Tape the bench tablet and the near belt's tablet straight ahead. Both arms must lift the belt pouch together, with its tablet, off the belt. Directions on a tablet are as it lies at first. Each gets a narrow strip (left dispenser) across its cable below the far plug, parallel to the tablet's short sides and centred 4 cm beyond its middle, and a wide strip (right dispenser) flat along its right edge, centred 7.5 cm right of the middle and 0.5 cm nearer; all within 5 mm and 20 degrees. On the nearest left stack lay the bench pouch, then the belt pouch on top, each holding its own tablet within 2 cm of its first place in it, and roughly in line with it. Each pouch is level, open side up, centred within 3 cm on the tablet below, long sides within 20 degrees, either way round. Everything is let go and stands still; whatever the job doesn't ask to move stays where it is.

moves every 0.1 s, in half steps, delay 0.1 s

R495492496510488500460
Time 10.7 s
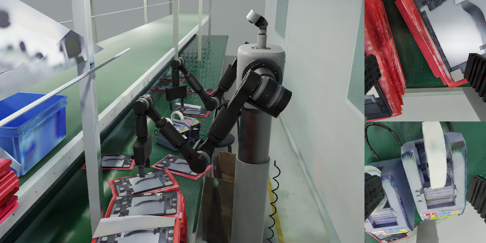C520 R493683811504600499580497560080e549672802 L463685597503600501514499599080e521672598

R488480496517478500460
R485476497520476500460
R484476498520476500470
R484474498522474501484
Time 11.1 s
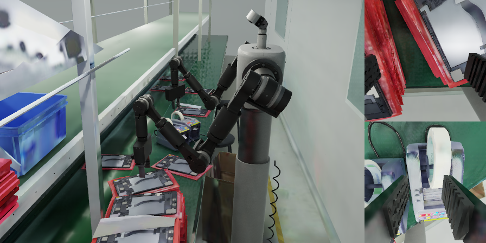C520 R491681809504599511569489572026e548670804 L463685597503600501514499599080e521672598

R484474498522474501495e488478536
R485476497520474500500e487476538
R486474502523476499500
R486474499522476501500
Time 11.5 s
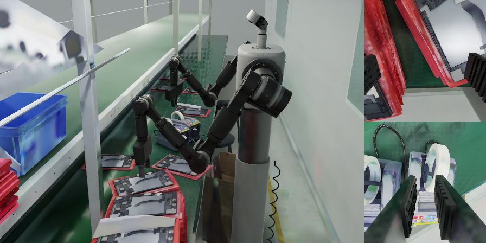C520 R488676807500596527553477581017e546666809 L463685597503600501514499599080e521672598

R484476495520474500500
R484476498520476500500
R484474498522476501500
R485474497522474501500e484468533
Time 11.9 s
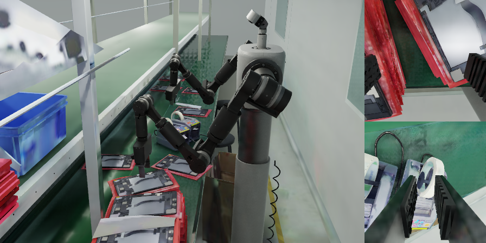C520 R485672805493591540537465586017e543662813 L463685597503600501514499599080e521672598

R485476497520474500500e484464535
R484474501522476501500
R484474498522476501500
R490482500513488499500
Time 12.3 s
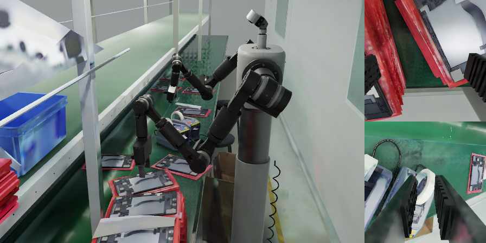C520 R482668804484584552519451585017e541657818 L463685597503600501514499599080e521672598

R496492505
R496496505
R499496504
R499496504
R498498503
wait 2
R502502497e502500501
R503506485501496498500e501500498
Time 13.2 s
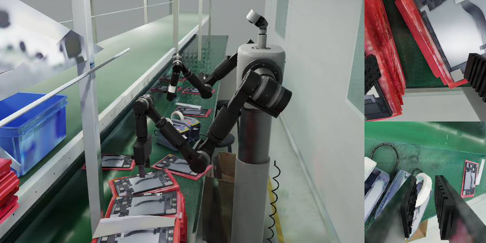C520 R481666803482582554517448584017e540655818 L463685597503600501514499599080e521672598

R507514470504492498500e499502494
R513520455506488499500e499502492
R521526444507486498500e498500489
R528532434510484497500e495500486
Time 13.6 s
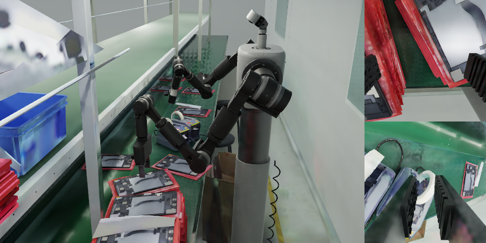C520 R484669797480580556511445583017e539655817 L463685597503600501514499599080e521672598

R536538430511480498500e493498485
R545542429512478497500e493498485
R552544432515476496500e493496482
R559548436517474497500e490496483
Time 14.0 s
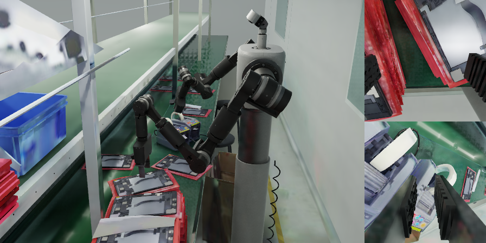C520 R493678782473576559499438579017e538654815 L463685597503600501514499599080e521672598

R566548447517474497500e490494483
R571548458517472497500e489492485
R572546469518472499500e487490483
R573544484520472500500e486490482
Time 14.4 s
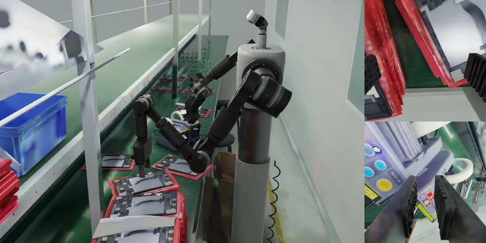C520 R507688772463569562484429569017e536653812 L463685597503600501514499599080e521672598

R570540496522474501500e485488484
R564536507522474501500e485486484
R557530517520474503500e485486487
R549524528518476503500e484484488
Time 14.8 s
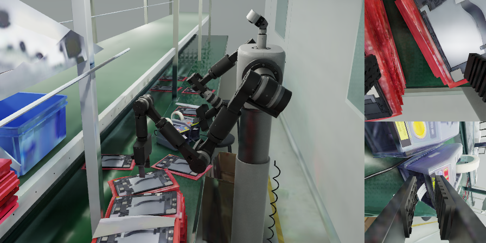C520 R522697772450559563473420554017e533650808 L463685597503600501514499599080e521672598

R542520533518478503500e485484489
R533512536518480503500e487486488
R524508535515482503500e485486489
R518504533512484504500e488488489
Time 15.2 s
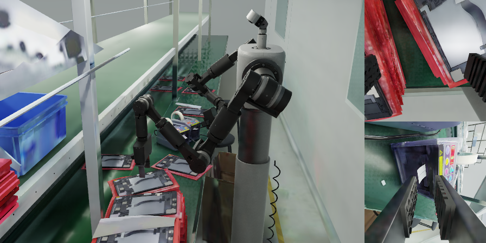C520 R531701780440550562468414539017e530647806 L463685597503600501514499599080e521672598

R513502527510486503500e490490490
R507502520508490503500e493494492
R503500512506496502500e496498495
Re500500497
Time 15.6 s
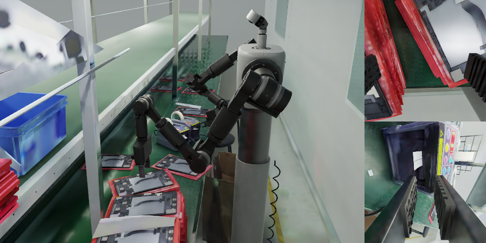C520 R533701785434545560467411530017e529646805 L463685597503600501514499599080e521672598

hold
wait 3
R497510500504498505500
R493518502509498511500
R494520501511498513500
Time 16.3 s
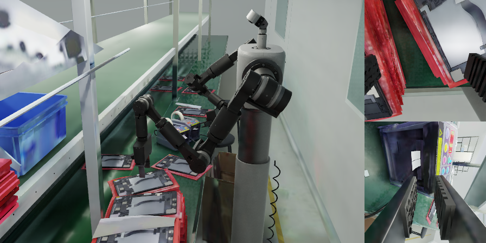C520 R532702786432541561469409527017e529646804 L463685597503600501514499599080e521672598

R494518501509498511500
R496516502509500509500e500508470
R496514502509500509500e498506472
R494512498507498508500
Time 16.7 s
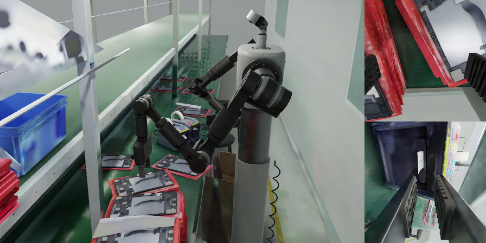C520 R531705787429531563477405520017e530649799 L463685597503600501514499599080e521672598

R497512500505498506500
R497510500505500506500
R497510500505500506500
R500506500e496500482 Le500500500
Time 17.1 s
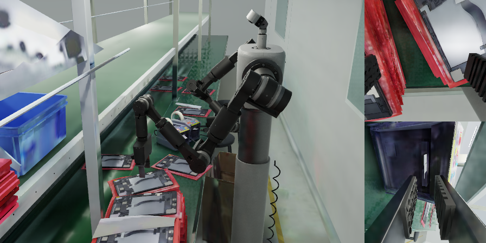C520 R530708787427524564482403516017e531651796 L463685597503600501514499599080e521672598

R500504500503500502500
R494502501
R495502504
R495500504
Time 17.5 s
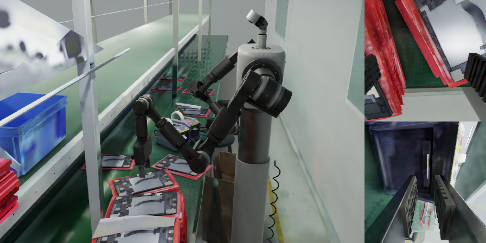C520 R530709787426522564484402514017e530652793 L463685597503600501514499599080e521672598

R495500504
R495500504
R496500505
R496500505
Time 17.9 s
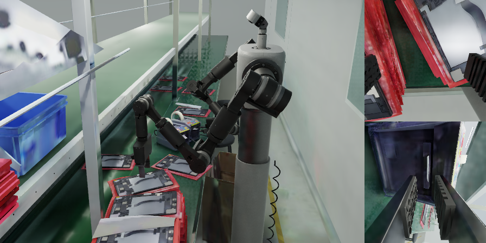C520 R529709788426522564484402514017e530651794 L463685597503600501514499599080e521672598

R498502503
R496500502
R495500504
R496500505
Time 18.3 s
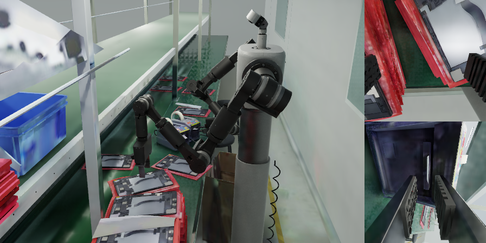C520 R529709788426522564484402514017e530651794 L463685597503600501514499599080e521672598

R498500503
R496502502
R496502505
R496500505
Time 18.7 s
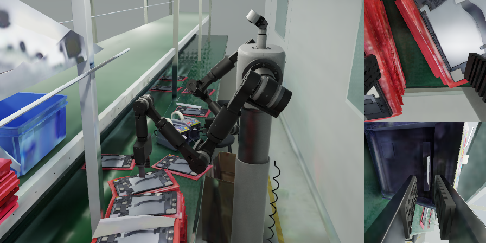C520 R528709789426522564484402514017e530650795 L463685597503600501514499599080e521672598

hold
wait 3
R498500503
R496500505
hold
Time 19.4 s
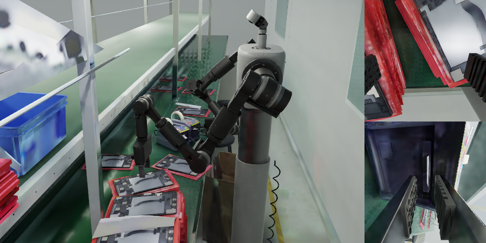C520 R527709790426522564484402514017e529650796 L463685597503600501514499599080e521672598

hold
R500500500500500500495
R500500500500500500495
R500500500500500500495
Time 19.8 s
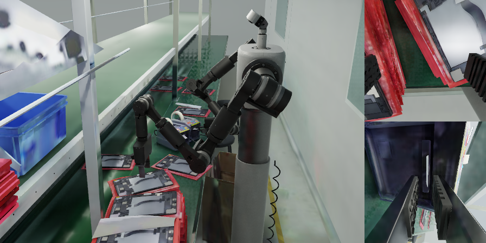C520 R527709790426522564484402514013e529650796 L463685597503600501514499599080e521672598

R500500500500500500495
R500500500500500500495
R500500500500500500495
hold
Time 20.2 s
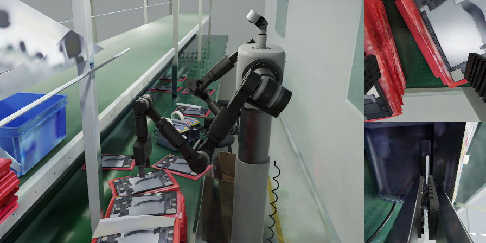C520 R527709790426521564484402514002e529650796 L463685597503600501514499599080e521672598

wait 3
R505500496
R508500493
R509500491
R509498491
